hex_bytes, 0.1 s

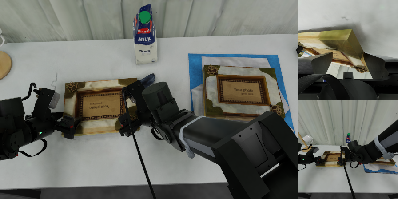R -62 657 277, -56 71 42, -75 -24 -61, 67. L -245 650 261, 43 71 56, -90 27 35, 66. Camera 702, -2 90 44, 100 2 0

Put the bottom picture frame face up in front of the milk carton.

8547BC7868397E684C39380B76E83F81C81C81D3AC
